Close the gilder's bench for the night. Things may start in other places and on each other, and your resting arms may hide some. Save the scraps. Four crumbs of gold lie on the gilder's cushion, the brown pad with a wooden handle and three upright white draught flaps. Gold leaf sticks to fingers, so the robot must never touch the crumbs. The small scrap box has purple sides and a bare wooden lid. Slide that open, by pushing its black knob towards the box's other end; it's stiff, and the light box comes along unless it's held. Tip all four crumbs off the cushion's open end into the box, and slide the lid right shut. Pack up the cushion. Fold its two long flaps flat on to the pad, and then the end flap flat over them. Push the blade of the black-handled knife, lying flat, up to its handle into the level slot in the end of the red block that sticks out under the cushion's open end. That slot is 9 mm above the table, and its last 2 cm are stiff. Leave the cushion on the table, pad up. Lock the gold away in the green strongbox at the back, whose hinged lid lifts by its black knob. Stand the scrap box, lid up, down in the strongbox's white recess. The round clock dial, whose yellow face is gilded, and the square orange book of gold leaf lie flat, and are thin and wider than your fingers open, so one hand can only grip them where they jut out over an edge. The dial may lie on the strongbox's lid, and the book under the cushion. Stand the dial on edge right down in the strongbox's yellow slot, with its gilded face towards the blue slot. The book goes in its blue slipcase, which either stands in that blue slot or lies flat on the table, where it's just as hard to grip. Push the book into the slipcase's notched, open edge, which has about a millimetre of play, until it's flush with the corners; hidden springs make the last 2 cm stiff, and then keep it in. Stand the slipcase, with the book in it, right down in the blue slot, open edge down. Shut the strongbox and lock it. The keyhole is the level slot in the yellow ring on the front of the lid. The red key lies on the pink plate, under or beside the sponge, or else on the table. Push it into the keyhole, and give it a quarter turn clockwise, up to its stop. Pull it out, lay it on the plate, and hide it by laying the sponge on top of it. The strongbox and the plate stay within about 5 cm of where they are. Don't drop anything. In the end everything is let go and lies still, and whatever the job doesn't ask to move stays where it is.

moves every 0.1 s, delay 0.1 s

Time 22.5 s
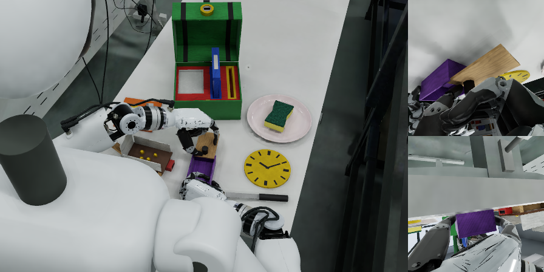C551 R495732398487541590401486492065e539696293 L500724420550576459577482561037e395695379

L485467493503499500500
L477468492506498498500
L472479490508496498500
L468487487507496499500
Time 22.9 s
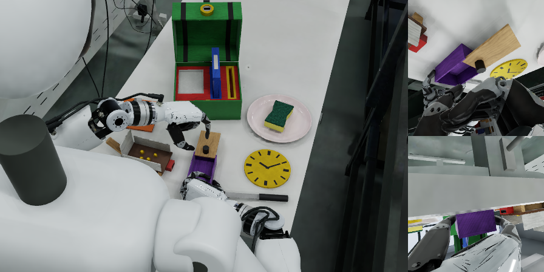C551 R495732398488541590401487493065e539696293 L494714417551579465576478561038e389696378

L469486486507497499500
L468487488507496499500
L468487488507496498500
L467489489508496498500
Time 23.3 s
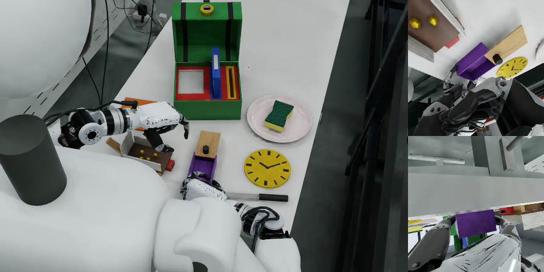C551 R495732398488541590401486493065e539696293 L482709412553581475573471562038e377697372

L466491491509496499500
L471494493507497499500
L470497496507496499500
L466500499509495498500
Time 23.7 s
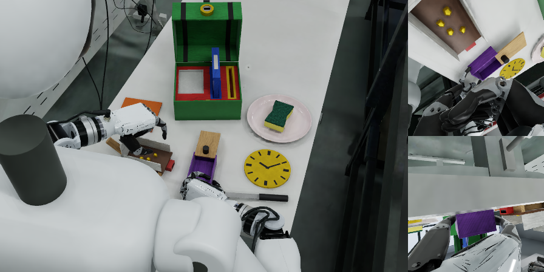C551 R495732398488541590401486493065e539696293 L468705409556582489568461562038e363696363

L473502499507496499500
L474508502506496500500
L471510508509496498500
L472514507508496499500
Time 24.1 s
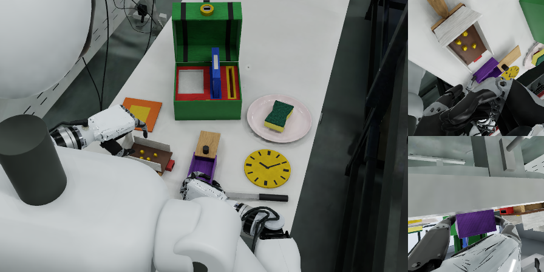C551 R495732398488541590401486493065e539696293 L457706410559581503563452561038e351693354

L473518509507496500500
L474520513508496499500
L475521514507496500500
L484515508504497500500
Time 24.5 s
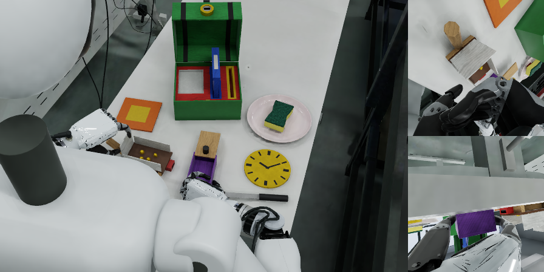C551 R495732398488541590401486493065e539696293 L446713414559579516559444558038e344689346

L487510507504498500500e498500490
L487510508505498500500
L488510507504498499500
L491508505503498499500
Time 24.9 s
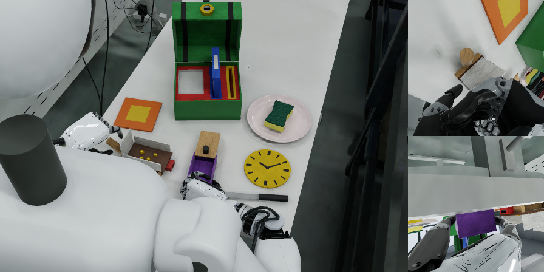C551 R495732398488541590401486493065e539696293 L440718418559578523557440556038e342688342

L493506505
L494504504502499499500
L495503504
L495504503502499500500
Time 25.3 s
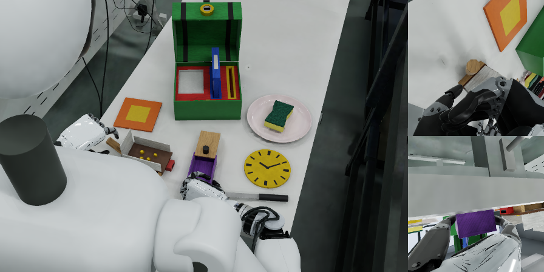C551 R495732398488541590401486493065e539696293 L438720420559576526556438555038e342688341

L495503503
L495503503502499499500
L497501502
hold
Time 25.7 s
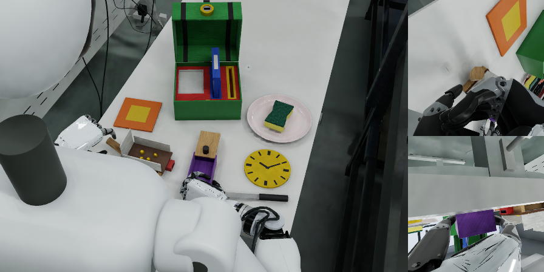C551 R495732398488541590401486493065e539696293 L436722421559576529555437554038e342688340

hold
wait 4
L504504502
L509509504
L510511505
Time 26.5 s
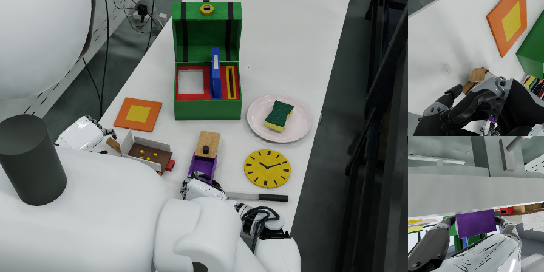C551 R495732398488541590401486493065e539696293 L436723421559575529555436554038e343689340

L509509504
L507507503
L505504501
L504503501
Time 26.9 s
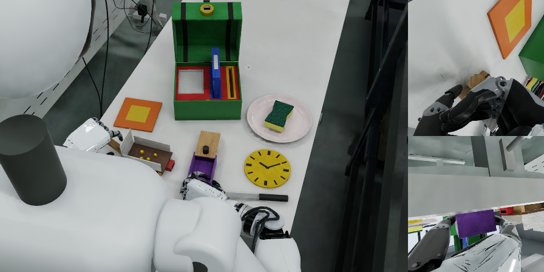C551 R495732398488541590401486493065e539696293 L439727423559575529554436554038e347692342

L504504502
L505505502
L506505502
L505504502
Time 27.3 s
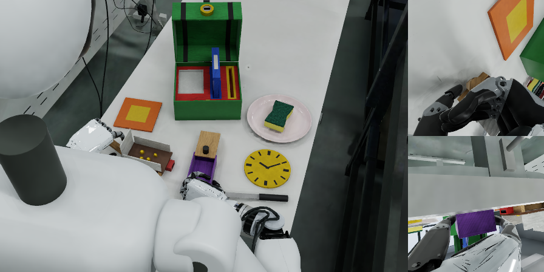C551 R495732398488541590401486493065e539696293 L441728423559575529554436554038e348694342

L503502501
hold
hold
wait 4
L500500500500500500460
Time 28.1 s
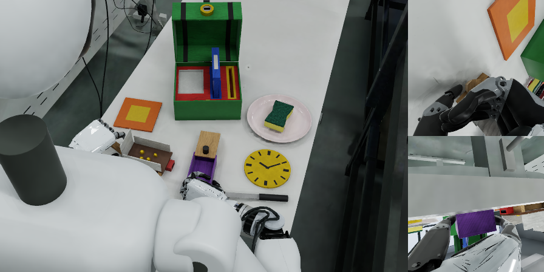C551 R495732398488541590401486493065e539696293 L442729424559575529555436554038e349694343

L500500500500500500460
L500500500500500500487
L500500500500500500487
L500500500500500500487
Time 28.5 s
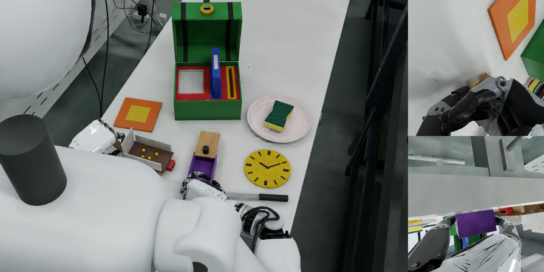C551 R495732398488541590401486493065e539696293 L442729424559575529555436554019e349694343

L500488500
L500477500
L501471500
L502473500
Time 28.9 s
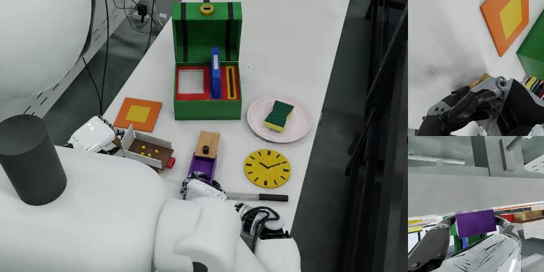C551 R495732398488541590401486493065e539696293 L442724423559576529555437554019e348693343

L508474497501500501490
L513475494
L519478491502500502490
L521482491502501503490
